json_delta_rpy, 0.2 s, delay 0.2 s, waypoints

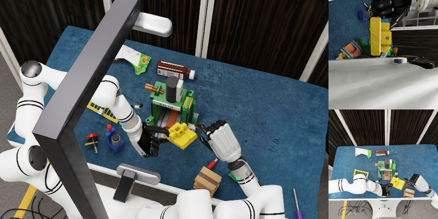R 331 -157 269, 21 89 -42, 19 38 91, 50, tips -14 69 142, -26 134 141, -27 81 80, -45 84 77, -63 89 72. L 308 -58 219, 48 -87 -15, -14 10 -99, 21, tips 10 86 136, 25 123 138, 30 85 81, 49 88 78, 67 93 74. Camera -295 -242 1502, 47 16 -87, 31 -95 0

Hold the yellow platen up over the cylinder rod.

{"right": {"position": {"x": 1.6, "y": 12.1, "z": -8.4}, "rotation": {"roll": -0.1, "pitch": 0.3, "yaw": -0.2}, "grip": 0.56, "thumb": {"thumb_x": 0.0, "thumb_y": 0.4, "thumb_z": -0.1}, "index": {"index_x": 0.0, "index_y": -0.5, "index_z": -0.1}, "middle": {"middle_x": 0.0, "middle_y": 0.0, "middle_z": -0.1}, "little": {"little_x": 0.0, "little_y": 0.0, "little_z": -0.1}}, "left": {"position": {"x": 0.3, "y": -0.1, "z": -0.2}, "rotation": {"roll": -0.2, "pitch": 0.1, "yaw": 0.1}, "grip": 0.00, "thumb": {"thumb_x": 0.0, "thumb_y": -0.8, "thumb_z": 0.5}, "index": {"index_x": 0.0, "index_y": 0.8, "index_z": 0.3}, "ring": {"ring_x": 0.0, "ring_y": 0.0, "ring_z": -0.1}}}
